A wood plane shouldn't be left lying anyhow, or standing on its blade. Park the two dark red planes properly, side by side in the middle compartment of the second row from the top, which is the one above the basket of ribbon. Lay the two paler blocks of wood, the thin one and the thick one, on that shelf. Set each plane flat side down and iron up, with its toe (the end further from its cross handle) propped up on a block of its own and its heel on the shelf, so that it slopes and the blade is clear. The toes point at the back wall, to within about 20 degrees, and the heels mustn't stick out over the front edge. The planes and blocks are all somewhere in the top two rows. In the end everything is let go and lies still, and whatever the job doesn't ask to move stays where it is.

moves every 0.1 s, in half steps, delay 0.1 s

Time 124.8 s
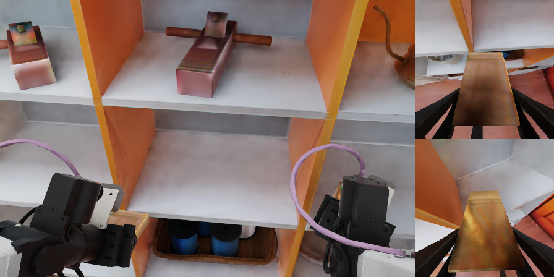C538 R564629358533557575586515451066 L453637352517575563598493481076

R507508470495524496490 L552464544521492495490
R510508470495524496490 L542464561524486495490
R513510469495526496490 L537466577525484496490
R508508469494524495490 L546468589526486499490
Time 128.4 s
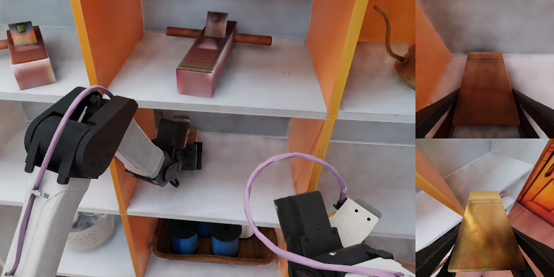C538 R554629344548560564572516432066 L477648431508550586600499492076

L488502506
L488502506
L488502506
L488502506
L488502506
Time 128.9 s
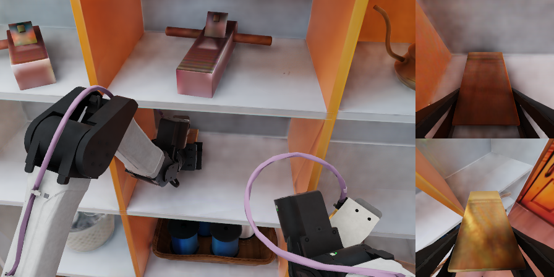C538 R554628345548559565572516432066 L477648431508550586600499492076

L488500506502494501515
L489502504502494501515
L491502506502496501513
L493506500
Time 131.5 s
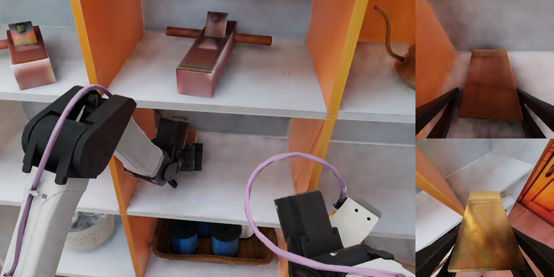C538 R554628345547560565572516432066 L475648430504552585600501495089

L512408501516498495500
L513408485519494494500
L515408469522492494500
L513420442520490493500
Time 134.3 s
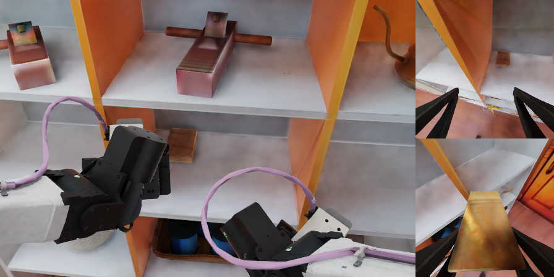C538 R541630341548560564573514433066 L458607372485545588599505515089

R449498519507500480490 L446412482504496495500
R459494529508502479490 L449416485
R460494538508502479490 L452426484498498499500
R474494528508502479490 L463446486
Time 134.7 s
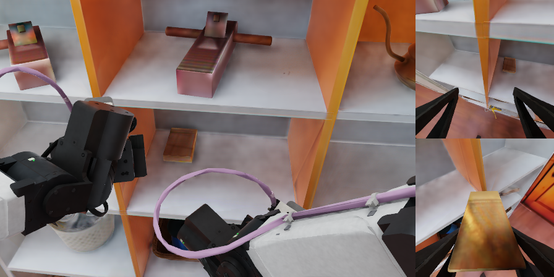C538 R528631347547557567576513436066 L448595370481543588598502520089

R480494537507502478490 L462442487498502499500
R484496548506504475490 L458436489500500497500
R481498560504504471490 L450424490
R492498544503504472490 L469434492504502495500
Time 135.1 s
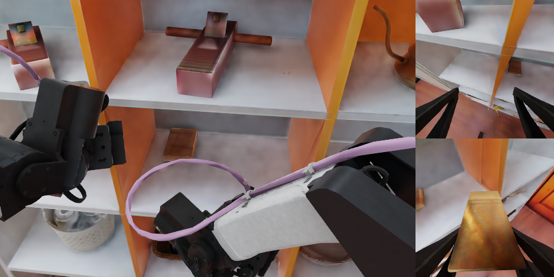C538 R519631355547555569577513437066 L440588369477545586597503524089

R507496548503506470490 L471436499502502497500
R518496556502508467490 L469438505500500497500
R517500572502510467490 L456426512501496498500
R518500550501506471490 L471438509
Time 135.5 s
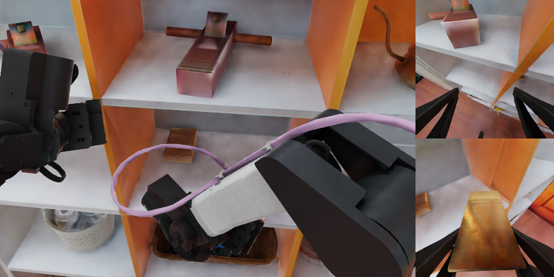C538 R515631365551551569576512436066 L433580370474546585596502528089

R523500547501506471490 L477440515504502498500
R528500550500508470490 L477440525504500498500
R529502566501510468490 L463424537505496496500
R528504553500510473490 L473430530508498496500
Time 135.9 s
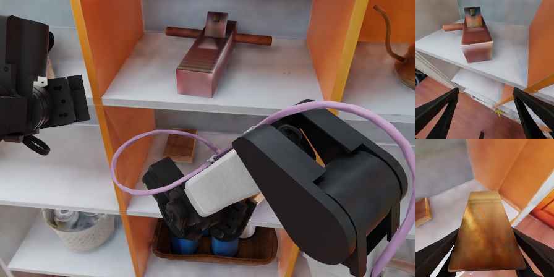C538 R514631374554548569575510435066 L428574373471546584595502532089

R528504553499510472490 L482440524508500496500
R529504559499510472490 L489452522508500496500
R529506571500512473490 L487452525507498498500
R534510575500512473490 L483450530508498499500
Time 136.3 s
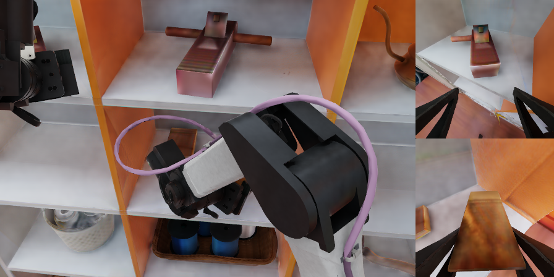C538 R515631388559543568573508432066 L422566380468546583593500536089

R534514575500512473490 L481448529508498499500
R533516574499512474490 L481448529508496499500
R531522573498510476490 L483452530508496499500
R529526571497510478490 L485458531508496499500
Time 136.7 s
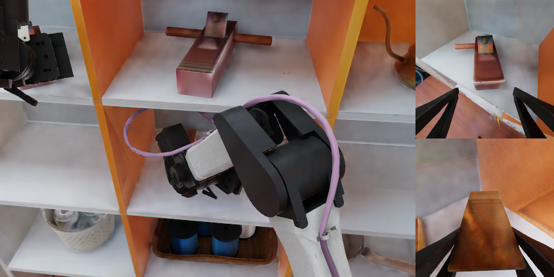C538 R517632401563539567571506430066 L419563385465545582592500540089

R529528566497508480490 L484464528508496499500
R528536560496508482490 L482466531508494499500
R525542551495506486490 L483464533508494499500
R522542538494506488490 L486462529510496500500
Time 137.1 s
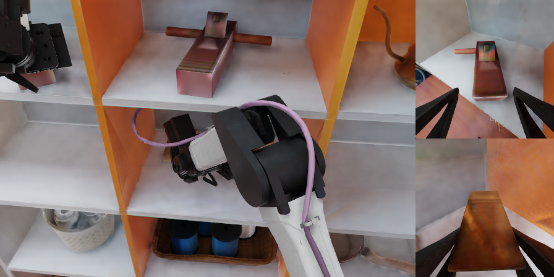C538 R519635415566536566569504428066 L416562391462546580590500543089

R519546529494504488490 L489464522510496500500
R516546519494502491490 L492466514510496500500
R514546515494502491490 L493464512512496501500
R513542509495502494490 L493464510512496501500
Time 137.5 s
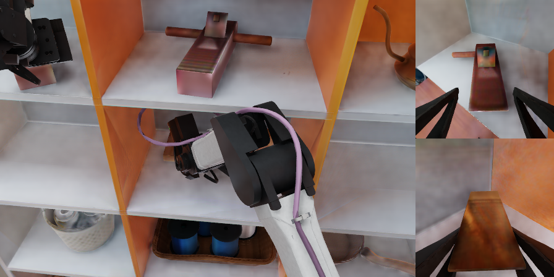C538 R520639422567534566569503428066 L415562396461547579590501544089

R511538508495504494490 L492466511512496501500
R511536506495504496490 L492464514512496501500
R509536504495502496490 L491464516513494499500
R511532496494502495490 L490466517512494501500
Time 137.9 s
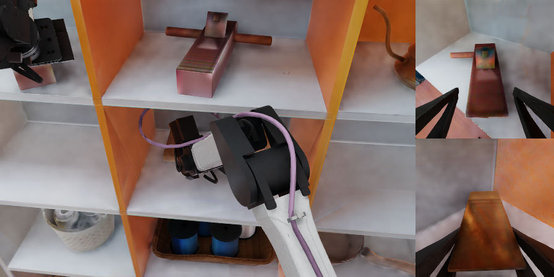C538 R520641424567534566569503428066 L414563397461548579590501544089

R512528491494502495490 L491468516512496501500
R510522490494502495490 L491466516513496499500
R510522490494502495490 L493462510513496499500
R510522490494502495490 L494460505513498499500
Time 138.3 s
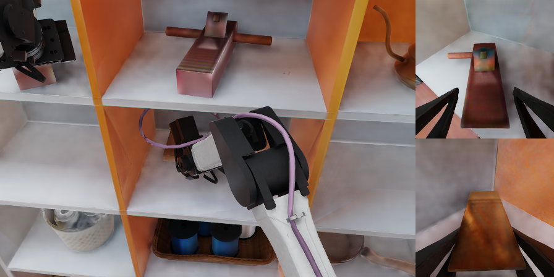C538 R520642424568534566569503428066 L414564400460549577589502545089

R510524490494502495490 L495458504514498501500
R510522490494502495490 L494460501513498499500
R510522490494502495490 L496462502513498499500
R509522492494502495490 L497460500513498499500
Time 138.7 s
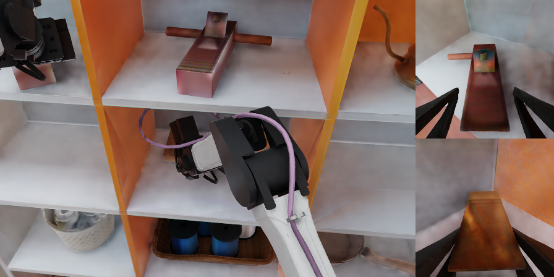C538 R520642424568534566569503428066 L413564400460548578589502545089

R509520492495502496525 L497466500513498499500
R509514492495502496525 L498476499510498500500
R506506495498502496522 L497484498506498499500
R502510494 L496488495
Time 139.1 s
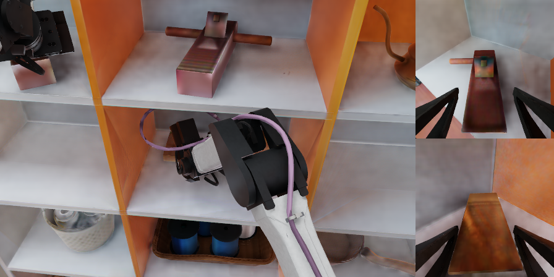C538 R521643424569533565568501427089 L413560401459545579589500545089

R499512494 L498490493
R499512494 L499494494
R498512496 L501494496
R497510498 L501498496
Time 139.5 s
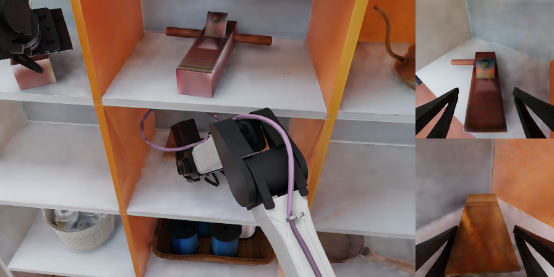C538 R521643424570532564568501426089 L413559401459544580589499546089

R496508499
R497506500
R498508499
R497506500
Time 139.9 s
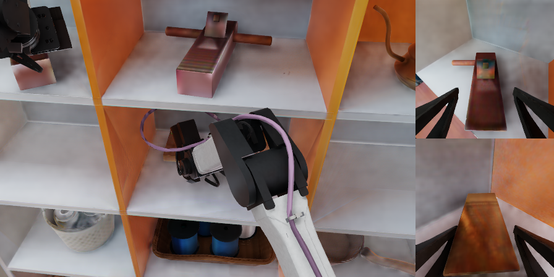C538 R521644423570532564568500426089 L413559401459544580589499546089

R498506499 L503504500
R497506500
R498506499 L502504501
R498504499 L500504500
R498504499
R498504499
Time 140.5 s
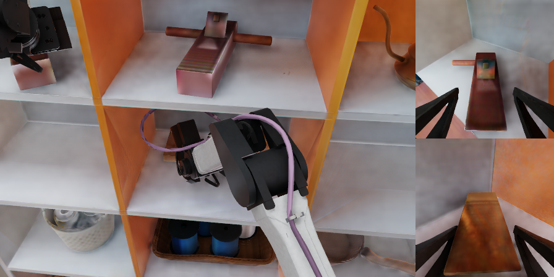C538 R521644423569533564568500427089 L413559400459544580589499546089

hold
hold
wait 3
R484476491502502501500 L502522504503500500500
R469454482504504501500 L501542508506500499500
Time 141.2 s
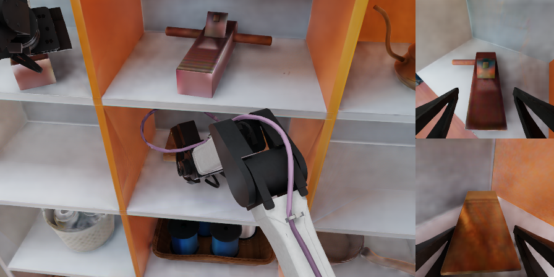C538 R521645423569533564568499427089 L413559400459544580589499546089

R466446475504504501500 L503562510
R459434475509504502500 L503564510503502500500
R460424470510504503500 L503544510504502498500
R467414468512506501500 L501526506
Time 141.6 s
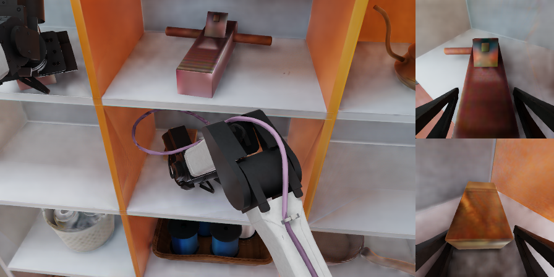C538 R517647418570536562568493427089 L413570400459547578589501546089

R459402468515502506500 L502508507508502499500
R449394468520500510500 L502502504507502498500
R465398467522494514500 L502496504506502499500
R489412464519488514500 L503498502
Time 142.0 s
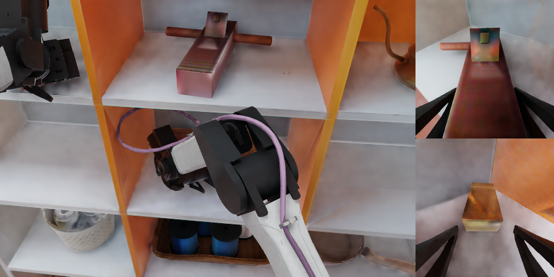C538 R511641413568537564570495429089 L413573401459546578589500546089

R520432463518482513500 L503498502504502498460
R527444470518476513500 L503498502504500498460
R535452479518470513500 L503500502504502498460
R539452487519468514500 L503500502503502500460
